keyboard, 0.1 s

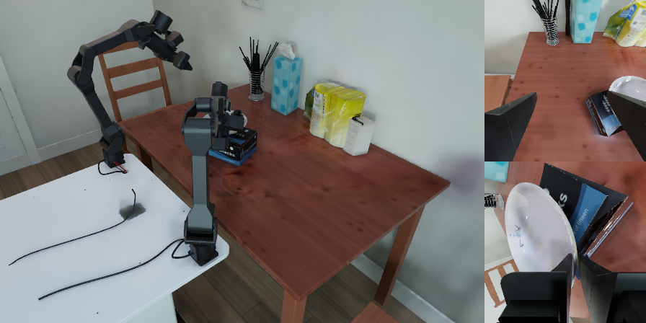R -74 674 1171, 5 77 64, -6 64 -77, 3. L -234 490 1385, 54 69 48, 65 2 -76, 86. Camera 808, 0 57 82, 100 0 0

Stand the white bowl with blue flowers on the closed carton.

R> f1 x3
